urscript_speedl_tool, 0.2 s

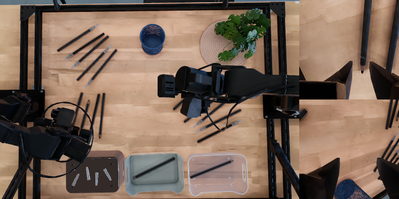R 62 712 65, -55 84 1, -84 -55 1, 44. L -301 822 -78, -14 99 4, 96 14 -26, 19. Camera 859, -1 100 4, 100 1 0

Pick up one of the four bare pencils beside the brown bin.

speedl(in_tool([0.000, 0.000, 0.000, 0.00, 0.00, 0.00]), a=5) # right
rq_move(114) # right
speedl(in_tool([0.012, -0.001, 0.017, 0.00, 0.00, 0.00]), a=5) # left
rq_move(196) # left
